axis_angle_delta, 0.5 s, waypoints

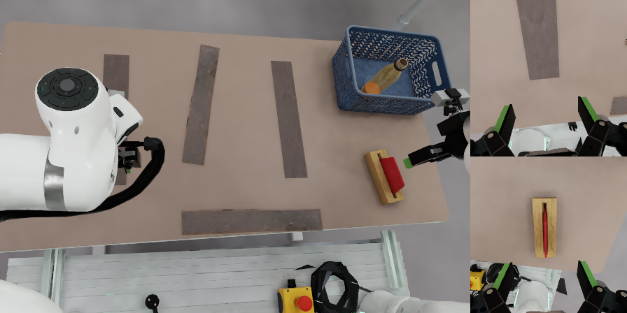R 372 -408 167, 1 0 -100, 19 -98 0, 87. L 364 321 110, 0 0 -100, 2 -100 0, 87. Camera 146 208 857, 31 -21 -93, -5 -98 20

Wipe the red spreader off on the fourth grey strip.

done
